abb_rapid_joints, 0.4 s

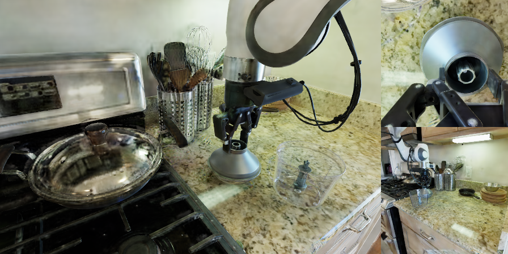R joints 6 20 15 -118 -7 137 19, 548 204 89, -2 0 -100, -10 99 0, 57. Camera 211 524 371, 78 -43 -46, -48 -88 1
MoveAbsJ [5.8,20.3,14.9,-118.3,-7.3,137.5,19.2], vmax, fine, tool0;
g_MoveTo 56.6;

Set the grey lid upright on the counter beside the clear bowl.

MoveAbsJ [7.2,21.0,13.8,-118.1,-8.0,139.0,20.0], vmax, fine, tool0;
g_MoveTo 16.3;
